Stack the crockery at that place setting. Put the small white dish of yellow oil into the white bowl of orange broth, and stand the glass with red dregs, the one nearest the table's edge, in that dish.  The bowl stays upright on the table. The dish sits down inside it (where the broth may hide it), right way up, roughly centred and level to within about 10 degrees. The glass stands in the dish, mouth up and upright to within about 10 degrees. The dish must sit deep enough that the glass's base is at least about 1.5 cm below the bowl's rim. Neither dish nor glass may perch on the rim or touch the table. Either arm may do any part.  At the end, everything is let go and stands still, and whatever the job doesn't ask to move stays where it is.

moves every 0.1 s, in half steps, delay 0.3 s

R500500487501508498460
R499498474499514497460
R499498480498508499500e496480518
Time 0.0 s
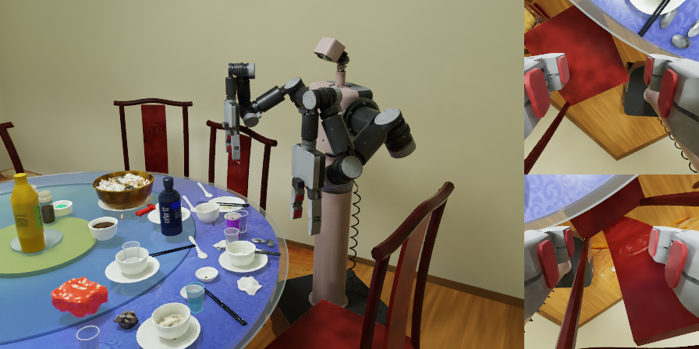C521 R468675801500600501471499596106e484621828 L539672598498600500464499593106e570619586

R499498480500508500500e495474526
R495498477501514498500
R496498471499516497500
R497498471498514499500e496482501
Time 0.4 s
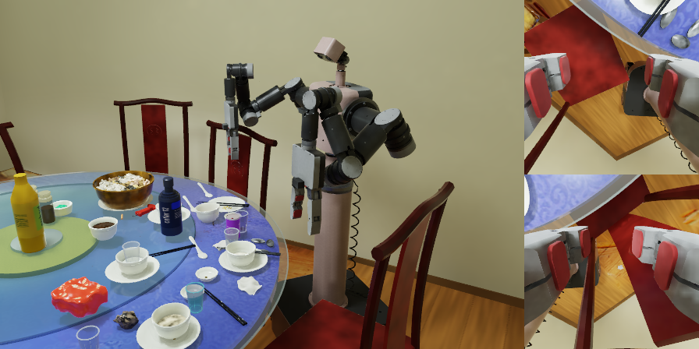C521 R469675797502600499478501598063e484620828 L539672598498600500464499593106e570619586

R500498470499514497500e495478502
R499498472499516497500
R498498470499516497500
R498498470499514497500
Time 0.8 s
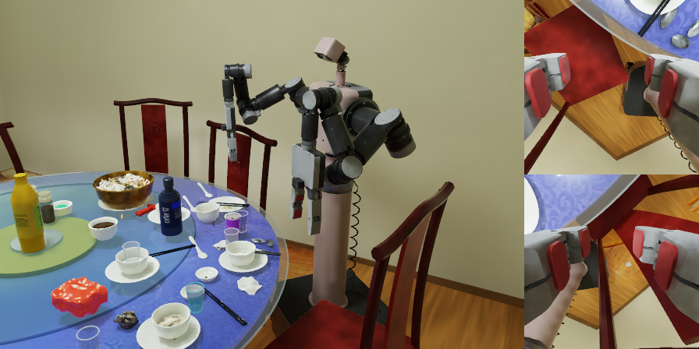C521 R469675792505600499492501600065e483616828 L539672598499600500464499593106e570619586

R498498470499516497500
R498498470499516497500
R498498470498514499500
R498500470498514499500
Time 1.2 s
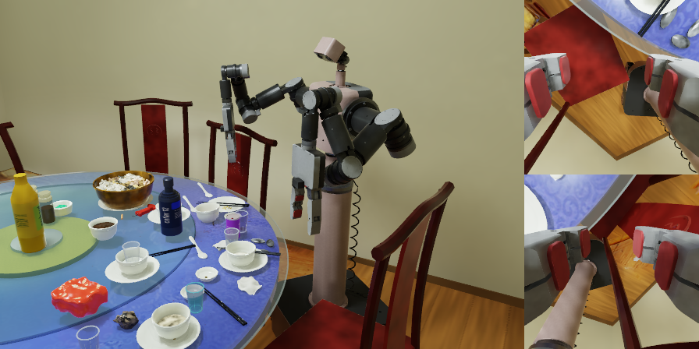C521 R469676787508600498506501600065e482615825 L539672598499600500464499593106e570619586

R498500470499516497500
R498498470499516497500
R498498470499516497500
R500498470499514497500
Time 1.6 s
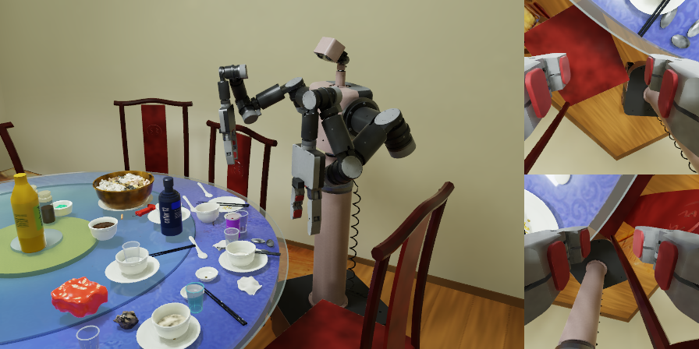C521 R470676781510599496519502598065e482614821 L539672598499600500464499593106e570619586

R500498470499514497500
R498498470499516497500
R498498470499516497500
R498498470499514497500
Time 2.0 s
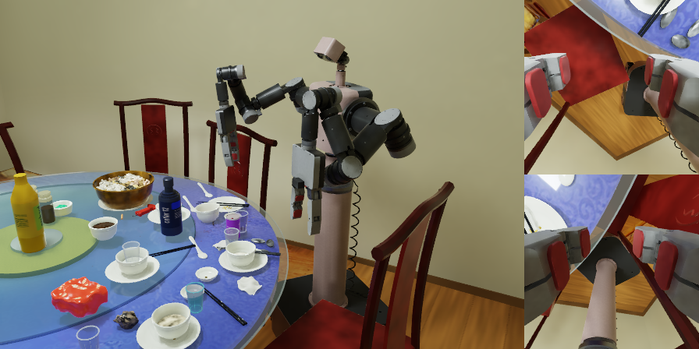C521 R470676775513599494532501595065e482613818 L539672598499600500464499593106e570619586

R498498470498516499500
R498498470500516500500
R498498470499514497500
R500498470499514497500
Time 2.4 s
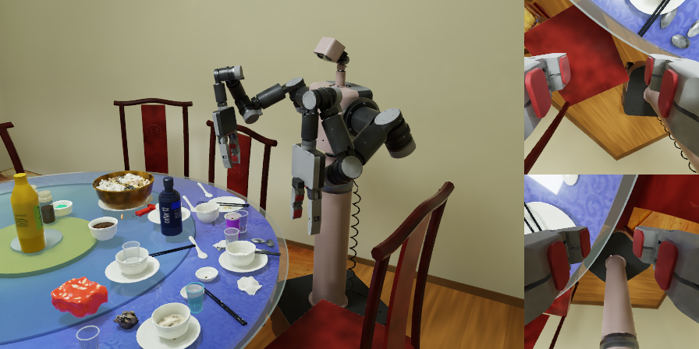C521 R470677769515599492545501589065e482613814 L539672598499600500464499593106e570619586

R498498470499516497500
R498498470499516497500
R498498470499516497500
R499498468499514497500
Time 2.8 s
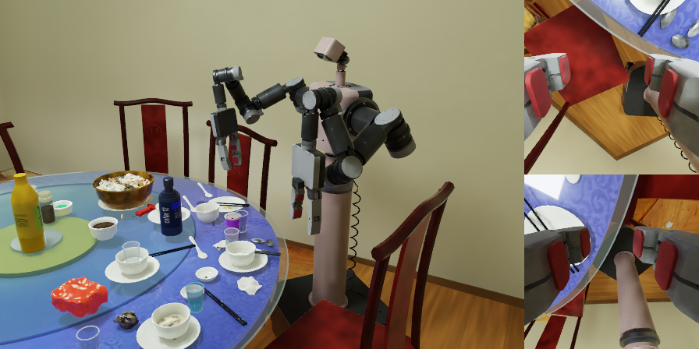C521 R470677763516598490556499583065e482612811 L539672598499600500464499593106e570619586

R500498470498514499500
R499498472498516499500
R498498470499516497500
R499498468499516497500
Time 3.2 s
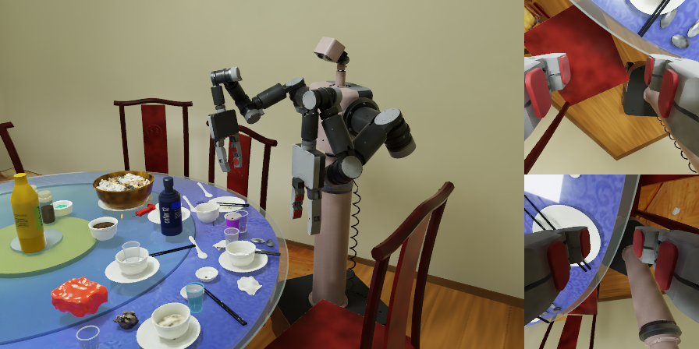C521 R470677758518598487565498576065e483612808 L539672598499600500464499593106e570619586

R499498468499516497500
R498498470499514497500
R498496470500514500500
R498498470500516500500
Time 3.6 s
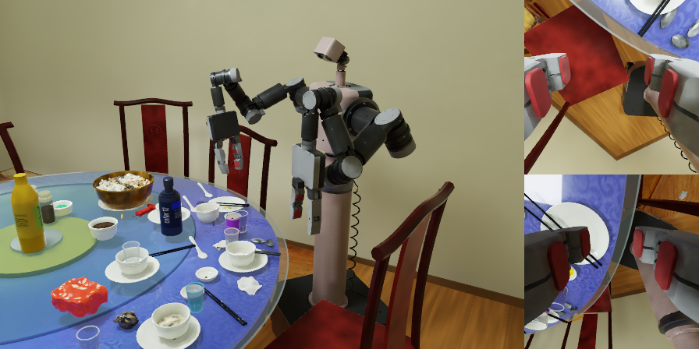C521 R471678752518597484575496566065e483612805 L539672598499600500464499593106e570619586

R499498468499516497500
R500498470499516497500
R500498470498516499500
R500498470498514499500
